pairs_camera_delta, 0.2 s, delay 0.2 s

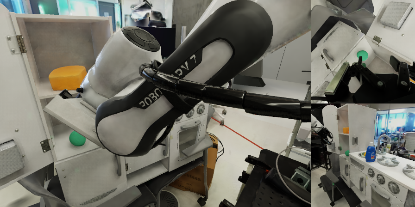R -231 62 493, -61 50 62, -76 -58 -28, 72. Camera 606, 0 -92 -40

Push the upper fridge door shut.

position x=-72 y=+26 z=-16 rotation rx=-6.6 ry=-4.2 rz=+9.3 grip=+1
